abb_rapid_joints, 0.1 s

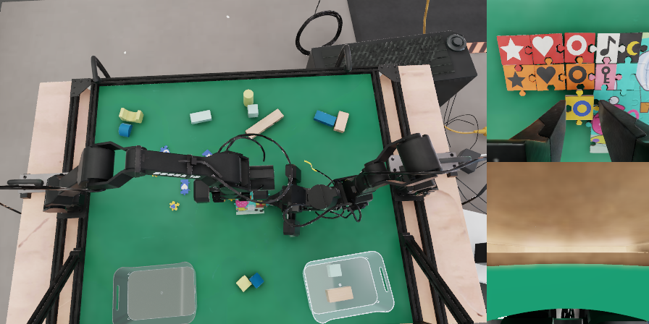R joints 11 116 21 68 15 8, -25 -73 10, 10 90 -43, -99 12 0, 0. L joints 0 132 103 -62 0 -91, -6 22 21, 0 0 -100, 0 -100 0, 24. Camera -204 -12 971, 29 0 -96, -5 -100 -1
T_ROB_R: MoveAbsJ [11.2,116.3,21.2,68.4,15.3,7.9], vmax, fine, tool0;
T_ROB_R: g_MoveTo 0.0;
T_ROB_L: MoveAbsJ [-0.1,131.9,103.2,-61.9,-0.3,-90.6], vmax, fine, tool0;
T_ROB_L: g_MoveTo 23.6;

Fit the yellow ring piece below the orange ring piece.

T_ROB_R: MoveAbsJ [11.1,116.4,21.1,67.2,15.1,7.8], vmax, fine, tool0;
T_ROB_L: MoveAbsJ [-0.1,132.2,102.7,-61.0,-0.3,-89.7], vmax, fine, tool0;
T_ROB_L: g_MoveTo 18.2;
